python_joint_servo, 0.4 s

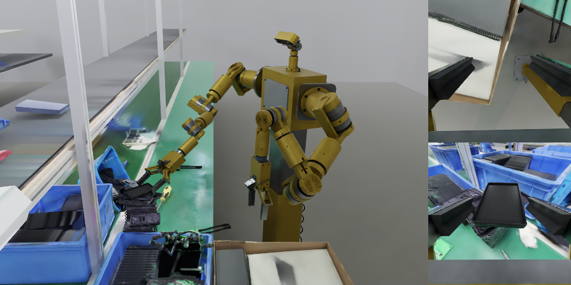R joints -34 100 46 -38 -12 34 47, 709 88 169, 81 38 -44, 42 -91 -1, 89. L joints 34 50 -63 -115 -77 135 -69, 352 475 184, 1 -2 -100, -1 -100 2, 91. Camera 944 1611 934, -33 -88 -34, -94 35 0
right.servo_j([-0.599, 1.750, 0.801, -0.661, -0.207, 0.601, 0.828])
right.gripper.move(0.089)
left.servo_j([0.593, 0.865, -1.106, -2.004, -1.351, 2.348, -1.213])
left.gripper.move(0.091)

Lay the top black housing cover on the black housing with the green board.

right.servo_j([-0.600, 1.751, 0.802, -0.657, -0.209, 0.598, 0.830])
right.gripper.move(0.064)
